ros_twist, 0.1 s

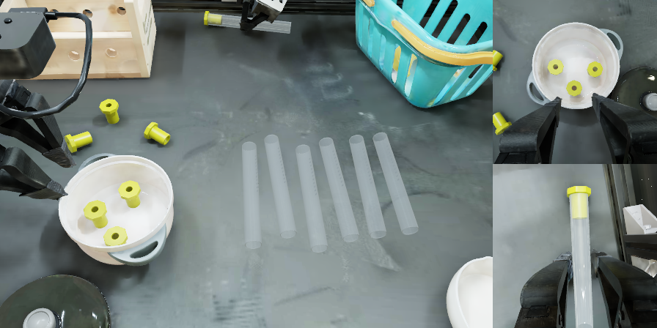R 372 -7 16, 20 45 -87, 98 -15 14, 18. L -19 177 92, -2 -55 -84, -100 -4 4, 31. Camera -266 1 426, 62 -2 -78, 0 -100 2

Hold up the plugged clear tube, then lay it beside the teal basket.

right_twist: {linear: {x: 0.017, y: 0.012, z: -0.010}, angular: {x: 0.03, y: -0.02, z: -0.04}}
right_gripper: {position: 0.000}
left_twist: {linear: {x: -0.005, y: 0.003, z: -0.029}, angular: {x: 0.15, y: -0.05, z: -0.05}}
left_gripper: {position: 0.030}
